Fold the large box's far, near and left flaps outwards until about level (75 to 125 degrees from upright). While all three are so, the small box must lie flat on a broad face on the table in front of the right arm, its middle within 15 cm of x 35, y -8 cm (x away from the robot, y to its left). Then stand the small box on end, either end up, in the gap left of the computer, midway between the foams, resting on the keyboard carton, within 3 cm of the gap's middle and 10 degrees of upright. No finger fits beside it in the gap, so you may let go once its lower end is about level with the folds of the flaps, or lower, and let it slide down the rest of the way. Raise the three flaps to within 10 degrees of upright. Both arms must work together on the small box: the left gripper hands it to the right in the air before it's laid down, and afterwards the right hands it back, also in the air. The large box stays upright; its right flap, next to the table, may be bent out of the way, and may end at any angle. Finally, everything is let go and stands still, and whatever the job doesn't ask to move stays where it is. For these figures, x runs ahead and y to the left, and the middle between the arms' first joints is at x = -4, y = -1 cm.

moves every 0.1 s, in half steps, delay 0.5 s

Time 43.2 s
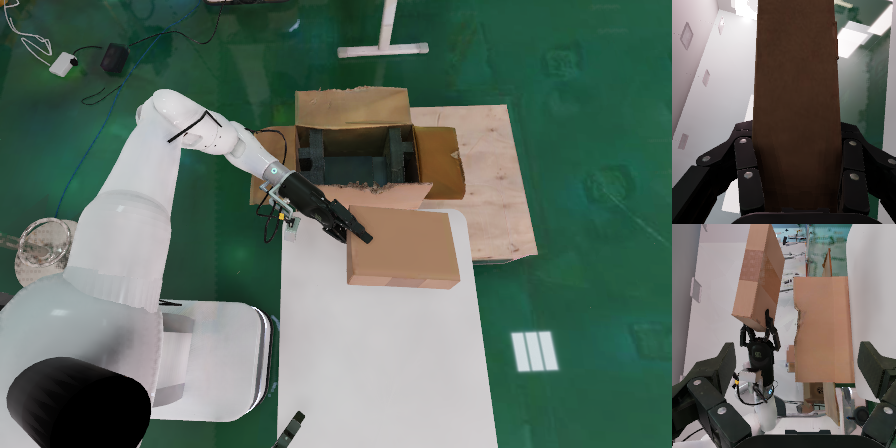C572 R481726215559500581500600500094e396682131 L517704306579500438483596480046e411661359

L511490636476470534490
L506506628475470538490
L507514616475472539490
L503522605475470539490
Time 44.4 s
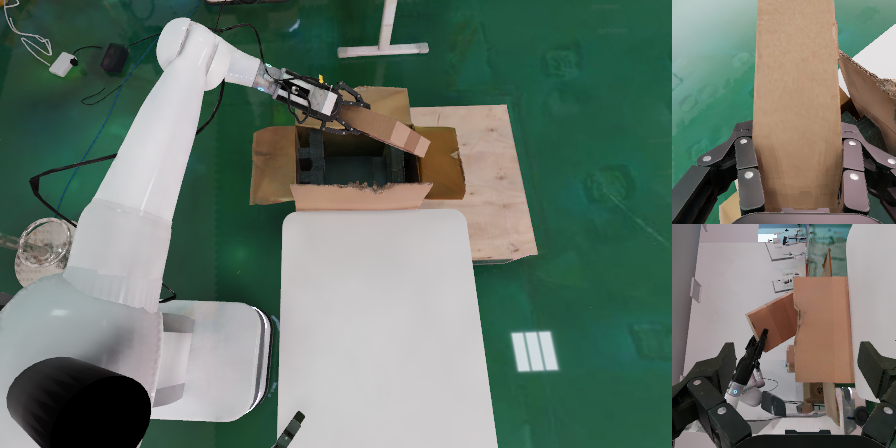C572 R481726215559500581500600500094e396682131 L520702382588545487465547419046e440623361

L490544547490460526490
L494564544494476517490e522514493
L499578543496492507490e488548524
L493582539497496503490
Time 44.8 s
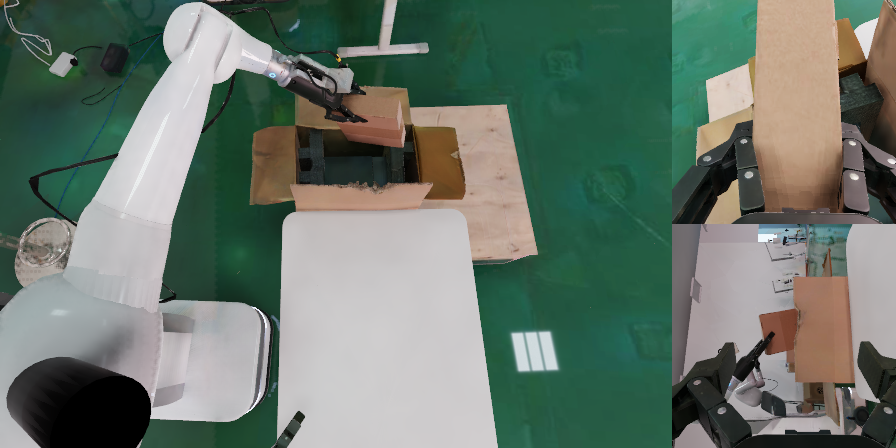C572 R481726215559500581500600500094e396682131 L518709396577564503483525405045e449612356

L488578534497498503490
L494564525
L492556525
L493552523
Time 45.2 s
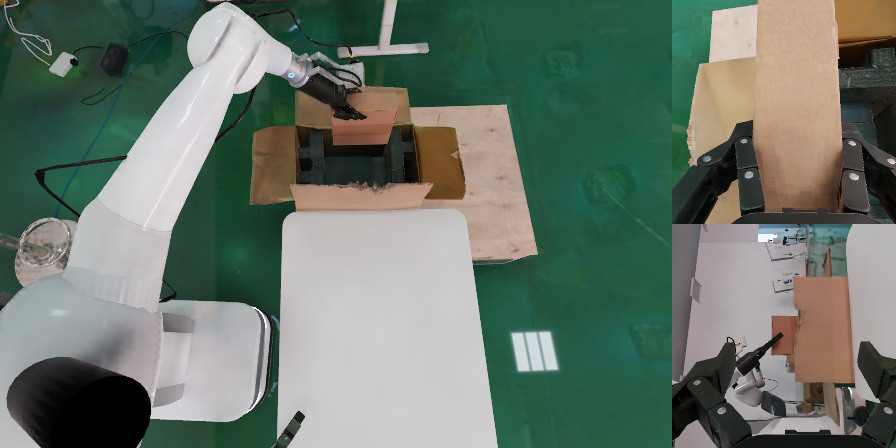C572 R481726215559500581500600500094e396682131 L517720405565575513502516401045e458611351

L495550521
L493532513e477530511
L492512507e484508507
L499498506
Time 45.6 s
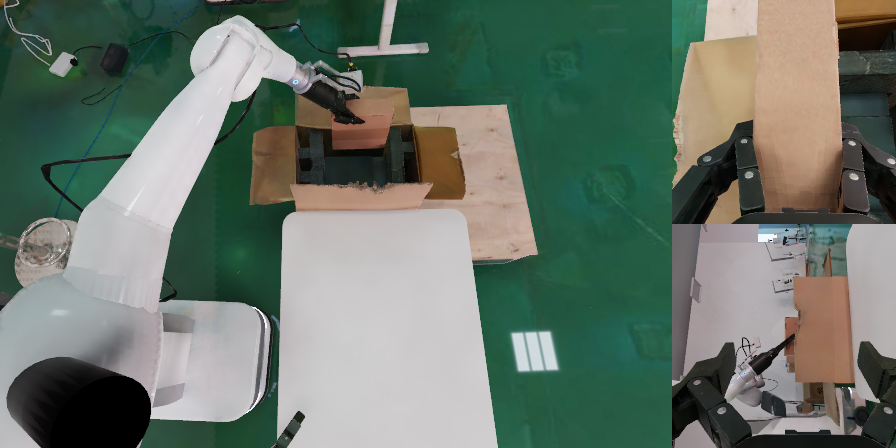C572 R481726215559500581500600500094e396682131 L516734410564576513503513401045e453624357

L503496507
L503496507
L503498505
L501498504
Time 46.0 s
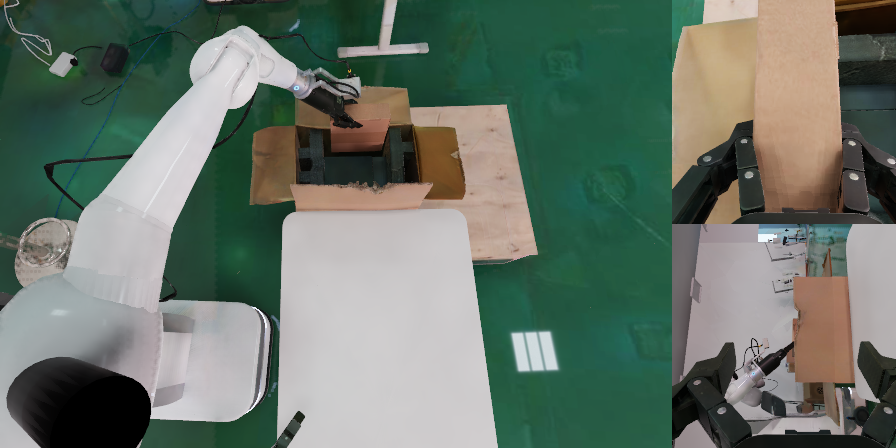C572 R481726215559500581500600500094e396682131 L515742413563576512503513401045e450632359

L501498504
L501498504
hold
hold
